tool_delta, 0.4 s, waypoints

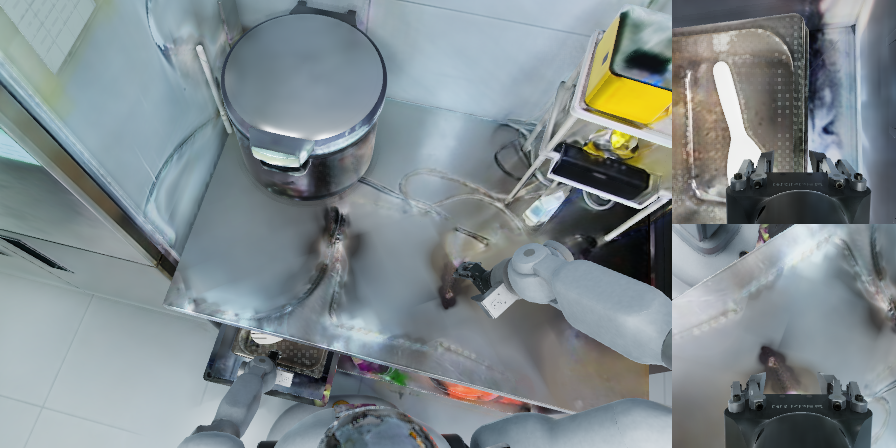R 302 1071 298, -18 96 20, -64 -27 72, 63. L -185 1697 211, 7 96 26, -26 27 -93, 44. Camera 1821, 1 92 39, 100 -1 0

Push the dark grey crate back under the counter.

R500500500500500500501 L500460349499500500500
